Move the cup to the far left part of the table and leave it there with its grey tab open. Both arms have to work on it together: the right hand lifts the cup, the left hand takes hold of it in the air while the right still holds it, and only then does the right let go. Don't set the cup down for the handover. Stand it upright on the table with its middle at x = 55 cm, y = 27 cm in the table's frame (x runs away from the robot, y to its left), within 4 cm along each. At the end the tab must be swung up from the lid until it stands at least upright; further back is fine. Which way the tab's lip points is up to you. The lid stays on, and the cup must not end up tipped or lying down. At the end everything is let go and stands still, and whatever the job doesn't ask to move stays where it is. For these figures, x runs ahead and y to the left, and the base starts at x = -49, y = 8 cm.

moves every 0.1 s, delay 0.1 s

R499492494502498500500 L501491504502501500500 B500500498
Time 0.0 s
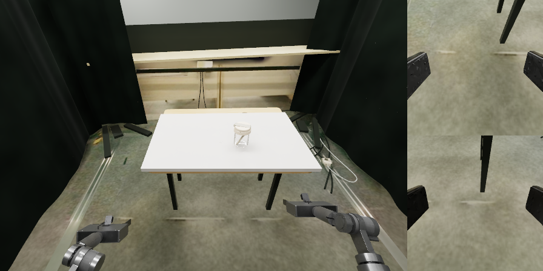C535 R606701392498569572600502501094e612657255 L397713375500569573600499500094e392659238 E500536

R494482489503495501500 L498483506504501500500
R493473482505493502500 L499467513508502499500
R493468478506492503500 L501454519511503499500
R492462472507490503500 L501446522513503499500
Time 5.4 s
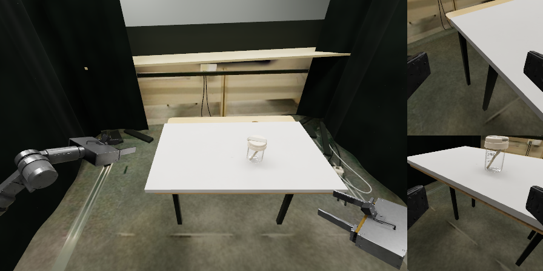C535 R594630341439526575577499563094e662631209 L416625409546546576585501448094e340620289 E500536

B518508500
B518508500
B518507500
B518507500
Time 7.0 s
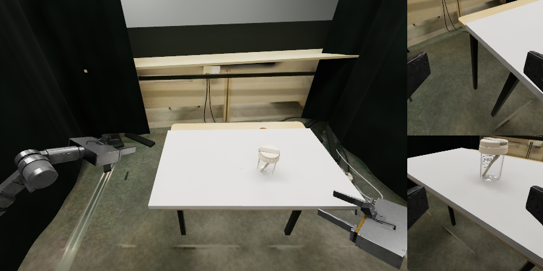C535 R594630341439526575577499563094e662631209 L416625409546546576585501448094e340620289 E500536

B518507500
B518507500
B518507500
B518508500
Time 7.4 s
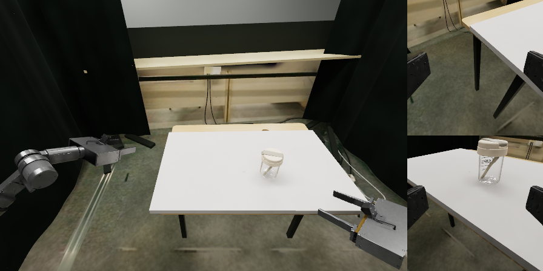C535 R594630341439526575577499563094e662631209 L416625409546546576585501448094e340620289 E500536

B518508500
B518508500
B518508500
B518507500
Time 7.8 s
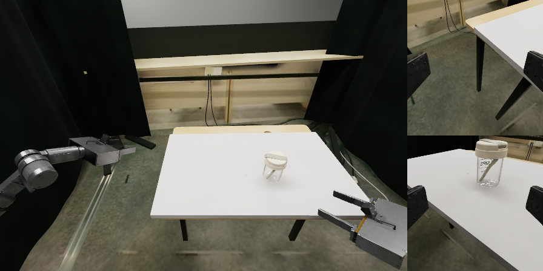C535 R594630341439526575577499563094e662631209 L416625409546546576585501448094e340620289 E500536

B517507500
B517507500
B517508500
B518508500
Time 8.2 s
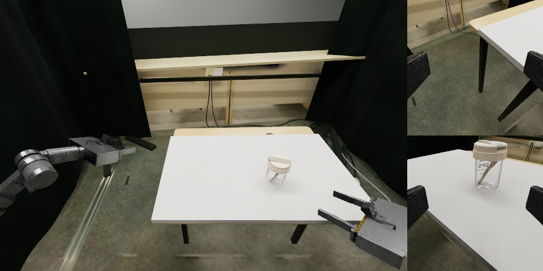C535 R594630341439526575577499563094e662631209 L416625409546546576585501448094e340620289 E500536

B518508500
B518508500
B518507500
B518507500
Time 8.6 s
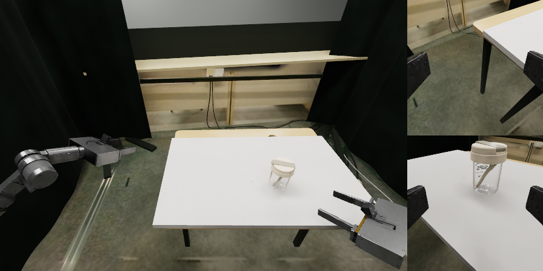C535 R594630341439526575577499563094e662631209 L416625409546546576585501448094e340620289 E500536

B518507500
B518508500
B518508500
B518508500
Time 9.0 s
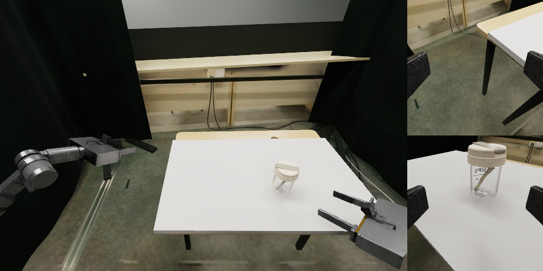C535 R594630341439526575577499563094e662631209 L416625409546546576585501448094e340620289 E500536

B518508500
B518507500
B518507500
B517507500
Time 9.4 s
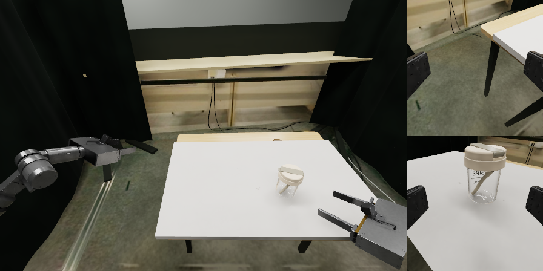C535 R594630341439526575577499563094e662631209 L416625409546546576585501448094e340620289 E500536

B517508500
B517508500
B518508500
B518507500
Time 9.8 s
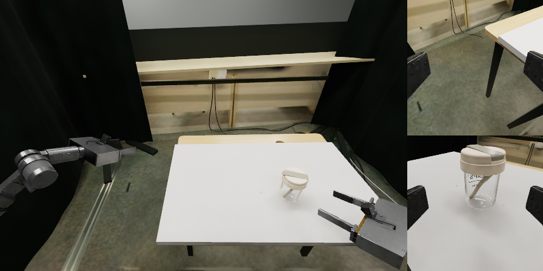C535 R594630341439526575577499563094e662631209 L416625409546546576585501448094e340620289 E500536

B518507500
B513505500
B509504500
B504502500
